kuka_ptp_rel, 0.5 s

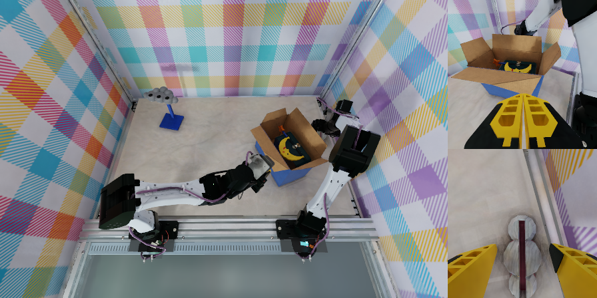R joints -24 126 94 -31 -4 -9, 479 -511 32, 44 -11 -89, -26 -97 0, 79. L joints -74 91 59 13 -19 -6, 180 -146 220, 55 -77 -31, -81 -58 -1, 0. Camera -109 0 850, 51 1 -86, 0 -100 -2

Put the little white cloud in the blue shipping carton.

R: PTP_REL {A1 0.07, A2 0.00, A3 -0.08, A4 0.32, A5 0.09, A6 0.03}
R: GRIP(80.3)
L: PTP_REL {A1 0.00, A2 0.00, A3 0.00, A4 -0.05, A5 0.02, A6 0.00}
